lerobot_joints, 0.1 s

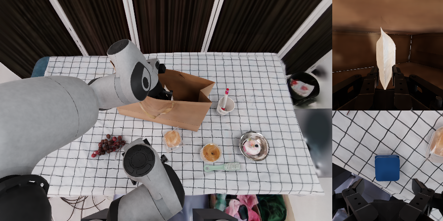R joints -4 -15 57 -159 24 149 -47, 248 31 121, 0 0 -100, 56 -83 0, 85. L joints -7 18 -14 -121 -29 137 -32, 520 -20 152, -10 -39 -92, -19 -90 40, 20. Camera 203 -24 842, 38 0 -93, 0 -100 0
{"right_j1.pos": -3.8, "right_j2.pos": -14.5, "right_j3.pos": 57.5, "right_j4.pos": -159.4, "right_j5.pos": 24.1, "right_j6.pos": 148.9, "right_j7.pos": -47.3, "right_grip.pos": 100, "left_j1.pos": -6.9, "left_j2.pos": 17.8, "left_j3.pos": -14.4, "left_j4.pos": -121.2, "left_j5.pos": -29.0, "left_j6.pos": 137.3, "left_j7.pos": -31.6, "left_grip.pos": 24}

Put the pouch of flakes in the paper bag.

{"right_j1.pos": -3.8, "right_j2.pos": -14.5, "right_j3.pos": 57.5, "right_j4.pos": -159.4, "right_j5.pos": 24.1, "right_j6.pos": 148.9, "right_j7.pos": -47.3, "right_grip.pos": 100, "left_j1.pos": -6.8, "left_j2.pos": 20.3, "left_j3.pos": -15.3, "left_j4.pos": -120.3, "left_j5.pos": -30.8, "left_j6.pos": 139.2, "left_j7.pos": -29.1, "left_grip.pos": 0}
